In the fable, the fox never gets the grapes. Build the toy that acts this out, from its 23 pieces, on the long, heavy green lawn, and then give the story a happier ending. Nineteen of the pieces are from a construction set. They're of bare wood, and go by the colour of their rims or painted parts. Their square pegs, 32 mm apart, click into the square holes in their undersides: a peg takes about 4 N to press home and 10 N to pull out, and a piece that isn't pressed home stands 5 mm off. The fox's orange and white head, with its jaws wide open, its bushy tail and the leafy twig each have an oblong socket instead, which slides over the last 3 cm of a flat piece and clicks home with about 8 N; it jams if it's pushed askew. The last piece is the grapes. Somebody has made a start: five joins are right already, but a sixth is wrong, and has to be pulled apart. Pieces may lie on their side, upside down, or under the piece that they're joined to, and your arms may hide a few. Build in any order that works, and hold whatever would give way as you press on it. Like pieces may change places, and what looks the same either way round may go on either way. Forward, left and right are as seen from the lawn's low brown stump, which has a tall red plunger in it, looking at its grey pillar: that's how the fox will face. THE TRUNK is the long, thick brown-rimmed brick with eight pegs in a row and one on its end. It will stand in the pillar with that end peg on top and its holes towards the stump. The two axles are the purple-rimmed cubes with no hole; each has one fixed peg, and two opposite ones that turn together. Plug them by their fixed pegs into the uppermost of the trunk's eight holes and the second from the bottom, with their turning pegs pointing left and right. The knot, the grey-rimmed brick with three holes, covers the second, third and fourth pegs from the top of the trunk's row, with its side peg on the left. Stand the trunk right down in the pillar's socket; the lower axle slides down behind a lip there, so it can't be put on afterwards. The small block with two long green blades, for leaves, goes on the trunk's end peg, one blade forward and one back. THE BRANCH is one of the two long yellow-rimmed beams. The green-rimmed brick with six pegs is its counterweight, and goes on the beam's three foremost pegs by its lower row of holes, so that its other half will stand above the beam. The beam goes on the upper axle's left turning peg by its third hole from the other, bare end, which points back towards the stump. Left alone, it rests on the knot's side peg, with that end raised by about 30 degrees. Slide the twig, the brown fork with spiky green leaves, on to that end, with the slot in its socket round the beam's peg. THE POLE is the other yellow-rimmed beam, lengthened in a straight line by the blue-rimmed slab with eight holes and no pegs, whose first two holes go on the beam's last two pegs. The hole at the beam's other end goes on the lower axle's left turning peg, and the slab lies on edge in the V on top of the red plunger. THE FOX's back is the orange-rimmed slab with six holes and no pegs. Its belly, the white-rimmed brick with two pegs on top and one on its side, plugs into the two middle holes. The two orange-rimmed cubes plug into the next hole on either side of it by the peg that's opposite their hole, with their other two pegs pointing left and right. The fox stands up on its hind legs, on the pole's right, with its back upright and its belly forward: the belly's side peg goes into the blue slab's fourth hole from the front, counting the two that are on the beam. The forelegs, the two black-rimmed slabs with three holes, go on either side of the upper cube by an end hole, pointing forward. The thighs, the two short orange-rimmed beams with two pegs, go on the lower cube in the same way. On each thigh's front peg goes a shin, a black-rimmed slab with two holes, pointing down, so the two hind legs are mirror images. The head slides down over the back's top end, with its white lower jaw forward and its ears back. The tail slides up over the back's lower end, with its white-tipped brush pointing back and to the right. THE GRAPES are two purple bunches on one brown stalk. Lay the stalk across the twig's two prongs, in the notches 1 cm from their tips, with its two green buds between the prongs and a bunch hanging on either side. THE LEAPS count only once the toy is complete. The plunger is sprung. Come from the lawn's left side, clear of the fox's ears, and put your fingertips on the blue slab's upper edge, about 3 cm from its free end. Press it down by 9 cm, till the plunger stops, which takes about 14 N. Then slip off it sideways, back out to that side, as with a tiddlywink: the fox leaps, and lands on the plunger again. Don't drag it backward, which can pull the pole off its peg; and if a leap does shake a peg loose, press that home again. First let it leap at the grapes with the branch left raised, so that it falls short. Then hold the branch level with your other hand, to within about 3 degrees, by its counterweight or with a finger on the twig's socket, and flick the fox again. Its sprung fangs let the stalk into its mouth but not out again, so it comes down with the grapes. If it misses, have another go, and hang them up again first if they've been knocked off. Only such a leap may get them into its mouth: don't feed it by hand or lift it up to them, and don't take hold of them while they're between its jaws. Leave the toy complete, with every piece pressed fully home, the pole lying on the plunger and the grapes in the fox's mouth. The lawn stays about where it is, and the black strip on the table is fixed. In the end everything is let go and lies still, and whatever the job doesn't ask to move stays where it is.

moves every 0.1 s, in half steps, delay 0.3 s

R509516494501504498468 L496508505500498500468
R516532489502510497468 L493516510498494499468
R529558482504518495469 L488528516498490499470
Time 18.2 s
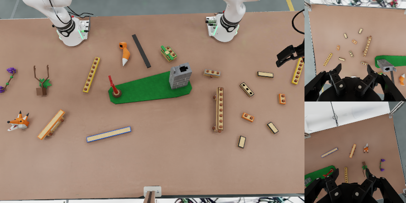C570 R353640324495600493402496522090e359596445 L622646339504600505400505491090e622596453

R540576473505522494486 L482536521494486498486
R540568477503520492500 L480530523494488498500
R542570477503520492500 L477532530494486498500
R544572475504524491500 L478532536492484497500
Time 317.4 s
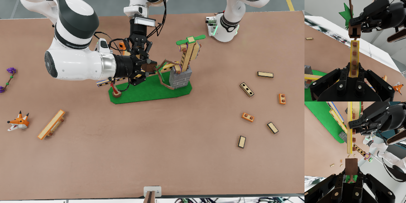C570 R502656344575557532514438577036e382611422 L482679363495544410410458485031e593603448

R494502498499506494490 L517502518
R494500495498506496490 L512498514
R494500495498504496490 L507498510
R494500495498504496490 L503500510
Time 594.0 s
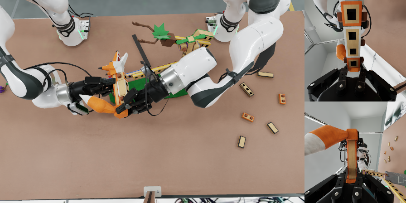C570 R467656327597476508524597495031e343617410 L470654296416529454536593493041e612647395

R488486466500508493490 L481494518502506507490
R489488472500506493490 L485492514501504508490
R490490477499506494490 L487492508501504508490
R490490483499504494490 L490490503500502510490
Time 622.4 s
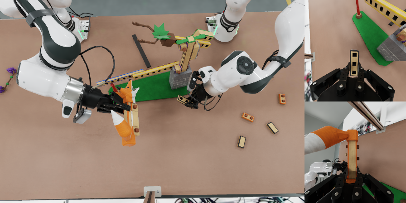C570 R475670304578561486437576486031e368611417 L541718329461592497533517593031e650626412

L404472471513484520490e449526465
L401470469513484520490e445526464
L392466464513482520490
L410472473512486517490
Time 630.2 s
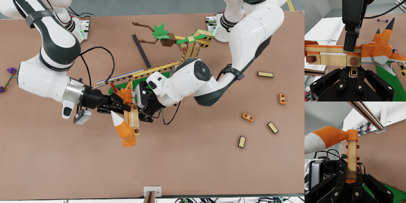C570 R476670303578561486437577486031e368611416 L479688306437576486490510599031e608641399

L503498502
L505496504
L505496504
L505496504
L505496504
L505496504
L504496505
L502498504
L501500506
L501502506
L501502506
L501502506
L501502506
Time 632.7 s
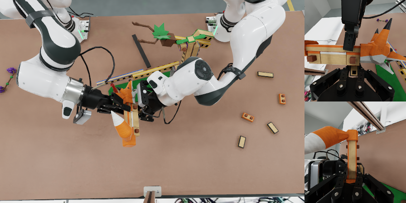C570 R476670303578561486437577486031e368611416 L480688306437577486490510599031e608640399

hold
L500498497
L498498496
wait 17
L498498499
L500498500
hold
hold
hold
hold
L500496500
L503494500
L503496500
L503496500
L503496500
L503496500
L503496500
L503496500
L503496500
L503496500
L503496500
L503496500
L503498500
hold
hold
L504496501
L506496502
L506496502
L504496501
L504496501
L504496501
L504496501
L504496501
hold
R503502502
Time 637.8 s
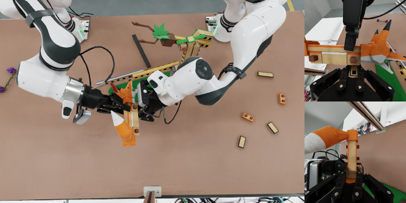C570 R475670303578561486437577486031e368611416 L480687306437576486490510599031e609639399

R503502502
R503502502
R503502502
R503502502
R503502502
R502504501 L506498502501500498490
R499504502 L509492502502500494490
R493510500500500503490 L510486500502500497490
R488516496 L511480496504500501490
R480522493498502506490 L507476490502498507490
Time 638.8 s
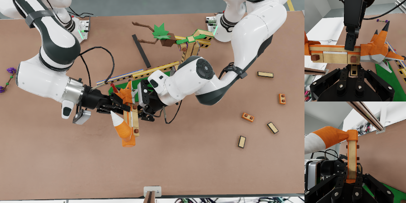C570 R475670303578561486437576486031e368611416 L481686306437577486490509599031e609639399

R474528491500502507490 L507474488500498510490
R476526492500502507490 L502478487494496508490
R474528491500502507490 L501478486491494508490
R474528491500502507490 L502476484489494504490
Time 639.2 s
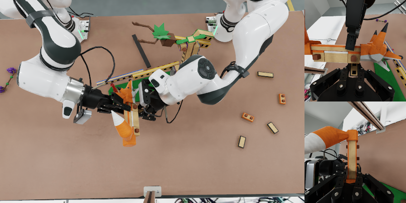C570 R476670304578561486437576486031e368611416 L482686307438577488490507599031e610638399

R474526491500502507490 L505476484490496500490
R476526492500502507490 L506476485492498497490
R474526491500502507490 L506474485495500494490
R474526491500502507490 L506476485495502496490
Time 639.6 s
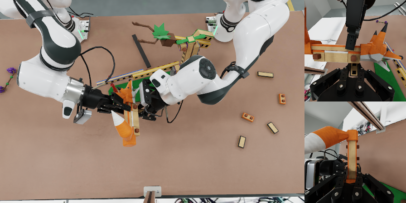C570 R476670303578561486437576486031e368611416 L482686307437576487489508599031e611638399

R474526491498502506490 L505476484496504499490
R473526490498502506490 L502476481495504504490
R473526490498502506490 L500478483492504507490
R473526490498502506490 L500476483494500505490
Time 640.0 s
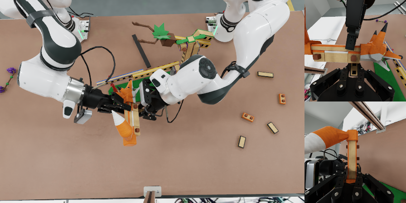C570 R476670304578561486437576486031e368611416 L482686308437577488490507599031e611638399

R473526490498502506490 L500476483493498502490
R477520490498502506490 L499480484493498502490
R482516491 L498484486494498501490
R486512492498502503490 L498488486
R489506492499502502490 L497490488
R492502494 L496494489
R496498495500502500490 L494498491494500501490
R496498495 L494498491
R496498495 L494496491
R496498495 L494496491
R496498495 L494498491
R496498495 L494498491
R496498495 L494496491
R496498495 L494496491
R496498495 L494498491
R496498495 L494498491
R496498495 L494498491
R496498495 L494496491
R496498495 L494498491
R496498495 L494498491
R496498495 L494498491496500499515
R496498495 L494498491496500499515
R496500495 L496498492496500499515
L495500494496500499508
R516490509 L494506495
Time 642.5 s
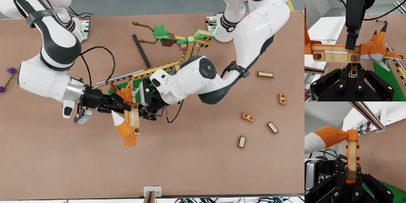C570 R475670303578561486437576486031e368611416 L482685307437577488490508599035e611638399

R526484515 L494510498
R530484517498496496490 L494512498
R528482516498496496490 L494512498
R528482516498496496490 L494512498
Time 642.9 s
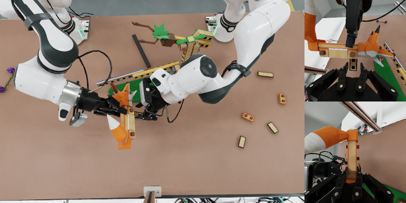C570 R472672301577563485436576488031e367611416 L482684307437577487489509599046e611637400

R528482516498496496490 L494512498
R528482516498496496490 L494512498
R528482516498496496490 L501504498
R525484514 L509494502
R517486508 L520480503
R508490503 L532466507
R501494498 L538458509
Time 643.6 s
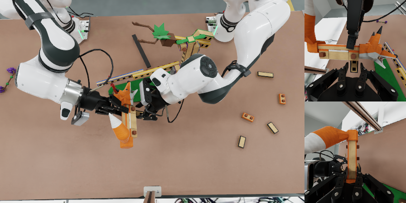C570 R474672302577562485436576487031e368611416 L482684307437576487489509599046e611637400

R497496498 L542460517
R497496498 L533476519
R497496498 L523492522504504495500
R497496498 L512504524505504496500
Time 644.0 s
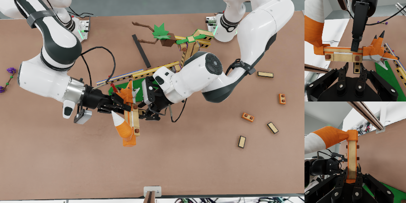C570 R476671303578562486437576486031e368611416 L485680305436576485488510599046e612636400

R497496498 L506508522506504499500
R497496498 L504506521506504499500
R497496498 L506504519506504499500
R497496498 L505502516506504499500
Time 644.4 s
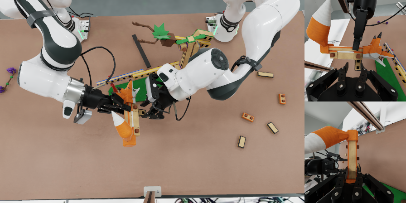C570 R476671303578562486437576486031e368611416 L488676305437576483488512599046e615633402

R497498498 L505502516506504499500
L505502516506504499500
L505502516506504499500
L505502516506504499500
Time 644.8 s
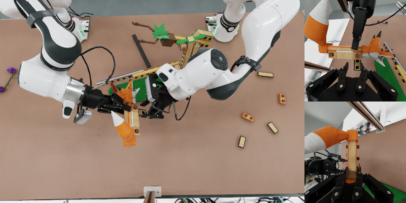C570 R476670303578561485437577487031e368611416 L488676306437576484488511599046e615633402

L505502514
L506500509
L504500505
L502500504
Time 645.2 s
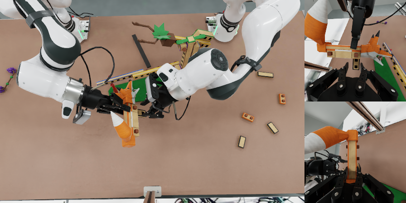C570 R475670303578561485437577486031e368611416 L488676307437576486489509599046e615633402

hold
hold
hold
hold
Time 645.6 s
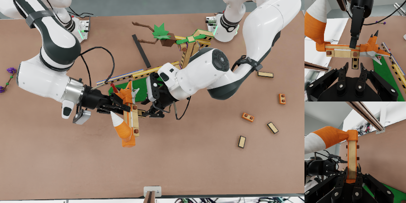C570 R475670303578561485437577486031e368611416 L489677308437577487490508599046e616633402

hold
L518512496495502496512
L536522492495504494512
L558538489493506490511
L574546485491508486500
L567542487492508487500
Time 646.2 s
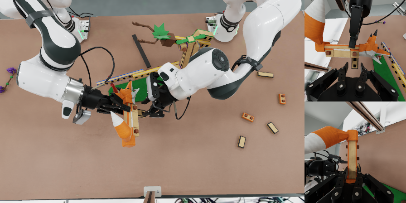C570 R475670303578561485437577486031e368611416 L489677308437577487491509599053e617633402

L570542490491508486500
L572544491492508484500
L577546490490508483500
L559536491491506486500
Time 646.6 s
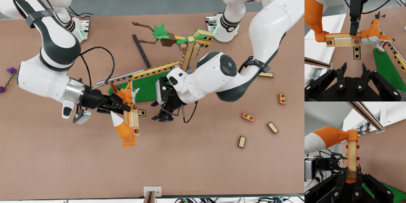C570 R475670303578561485437577486031e368611416 L499683306441580487496513599058e622632402

L564536491491506486500
L567538490492506484500
L578544489490508483500
L564534488491506486500
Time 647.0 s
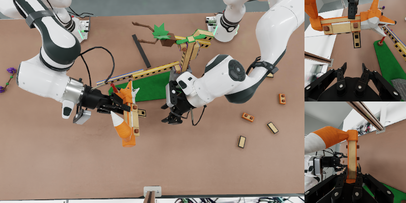C570 R475670303578561486437577486031e368611416 L510690305445583488501514599058e627631403

L568534489491506486500
L572536491492506484500
L580540493490506483500
L563530492491504486500
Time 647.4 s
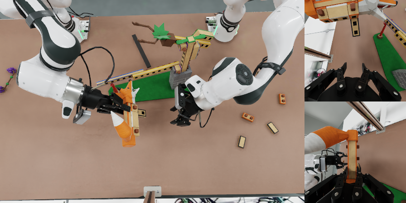C570 R475670303578561486437577486031e368611416 L520696305449585489505516599058e632630404

L568530493492504487500
L572530494492506487500
L582534494492506484500e525486516
L565526493492504487500e519488514
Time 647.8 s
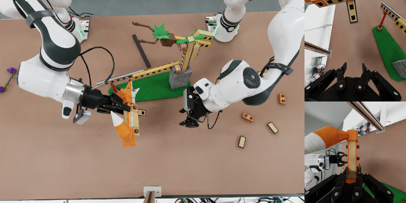C570 R475670303578561486437577486031e368611416 L531702305453588490509516598058e637629405

L569528494494504485500
L572530497494504485500
L584534498494506485500
L569528494494504485500
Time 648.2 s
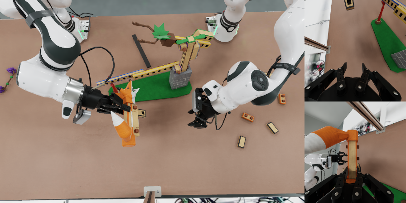C570 R475670303578561486437577486031e368611416 L541707305456590491512516598058e641628407

L575528496494504485500
L577528497494504485500
L586532499495504484500
L572524497494504485500
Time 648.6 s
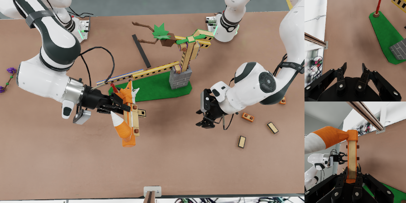C570 R475670303578561486437577486031e368611416 L552711306460591492515515598058e645627409

L576524499494504485500
L579526501494504485500
L586528505494504485500
L569522501495504486500
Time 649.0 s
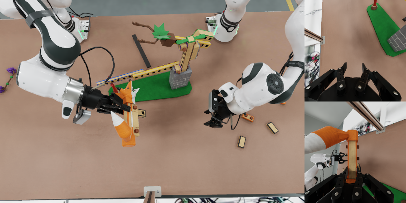C570 R475670303578561486437577486031e368611416 L563716308463593493517514598058e650627412

L572520504495504486500
L575520506495504486500
L584522508495504486500
L569516504494504488500
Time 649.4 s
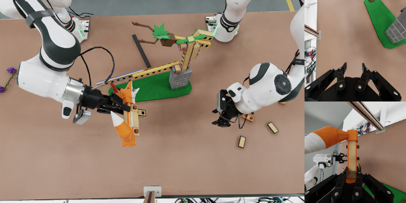C570 R475670303578561486437577486031e368611416 L574721310466594495519512597058e654626415

L572516507494504488500
L574516511494504488500
L582518514495504486500e514482528
L566512509494504488500e508484523
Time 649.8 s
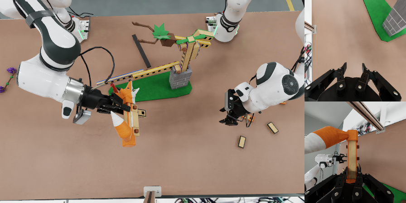C570 R475670303578561486437577486031e368611416 L585725313468595496520511597058e658625418

L569512511496504489500
L572512514496502489500
L580516517496502489500
L564510511496502489500
